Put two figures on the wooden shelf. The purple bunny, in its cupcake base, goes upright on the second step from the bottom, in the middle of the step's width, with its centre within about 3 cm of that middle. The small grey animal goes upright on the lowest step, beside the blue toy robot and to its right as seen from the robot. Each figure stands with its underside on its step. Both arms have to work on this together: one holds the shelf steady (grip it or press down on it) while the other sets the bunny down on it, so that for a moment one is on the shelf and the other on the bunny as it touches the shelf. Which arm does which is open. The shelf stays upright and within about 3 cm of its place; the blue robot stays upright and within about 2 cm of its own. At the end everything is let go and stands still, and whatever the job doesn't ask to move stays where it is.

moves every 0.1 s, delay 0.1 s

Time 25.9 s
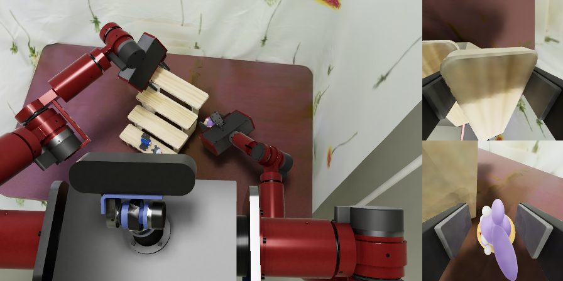C566 R496791397451559564579500561048e541758285 L458766421530594515551471581064e396707356

R500500500500500500488
R500500500500500500488
R500500500500500500488
R500500500500500500488
R500500500500500500488
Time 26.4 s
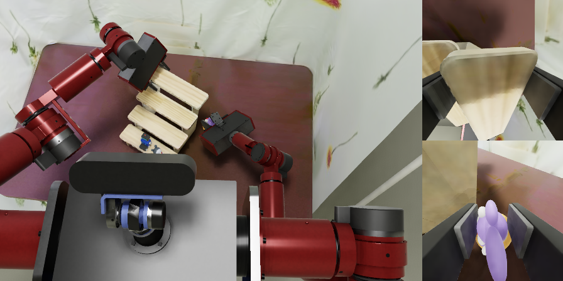C566 R496791397451559564579500561032e541757285 L458766421530594515551471581064e396707356

R500500500500500500494
R500500500500500500494
R500497500500500500494
R500493500500500500504
R501489499
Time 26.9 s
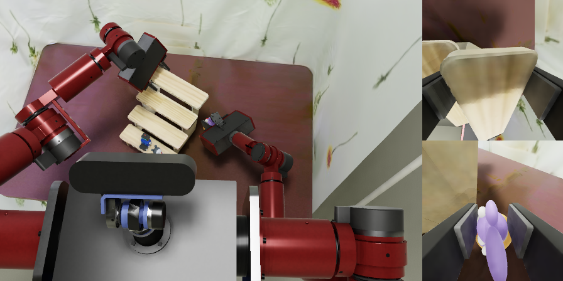C566 R496791397451559564579500561032e541757285 L458766421530594515551471581064e396707356

R502487498
R502486498
R501486498
R500492499
R500497500
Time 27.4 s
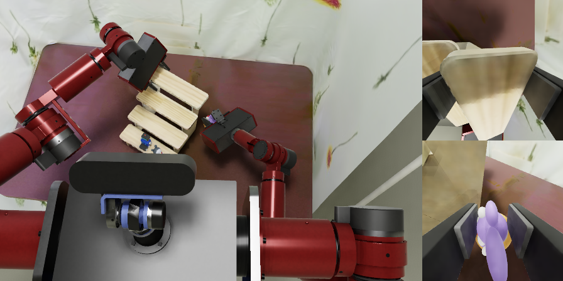C566 R497784396451559564579500561032e540757284 L458766421530594515551471581064e396707356

hold
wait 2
R500498496499500501500e500500497
R500492484498499504500e501501489
R499484470498497508500e503502479
R499477459498496510500e505502471
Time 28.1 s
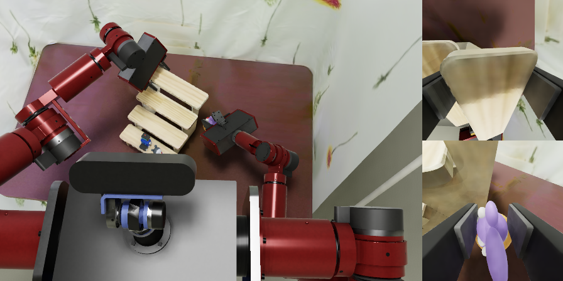C566 R496781391447557563578505562032e540757281 L458766421530594515551471581064e396707356

R498472451498494510500e505501467
R497469447498493509500e505499467
R497469449499493508500e505498469
R497474457499494506500e504498475
R498485473499496504500e503498485
